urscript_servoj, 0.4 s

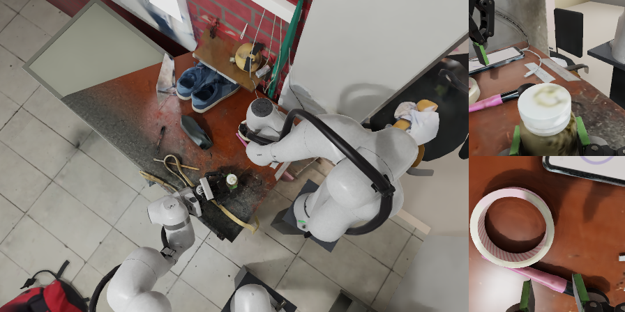R joints 7 -7 -25 -161 -7 155 66, 359 -328 77, 0 0 -100, -97 -25 0, 40. L joints 39 55 -55 -131 -38 132 142, 334 -128 74, -48 -84 -25, -87 49 0, 48. Camera 215 40 1373, 13 -19 -97, -82 -58 1
servoj([0.1305, -0.1240, -0.4297, -2.8128, -0.1274, 2.7012, 1.1603]) # right
rq_move(137) # right
servoj([0.6807, 0.9674, -0.9666, -2.2932, -0.6619, 2.2982, 2.4862]) # left
rq_move(115) # left

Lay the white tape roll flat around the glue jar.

servoj([0.1211, -0.0610, -0.4819, -2.7747, -0.0749, 2.7252, 1.0497]) # right
servoj([0.6949, 0.9527, -0.9832, -2.3022, -0.6703, 2.2890, 2.4785]) # left
rq_move(233) # left
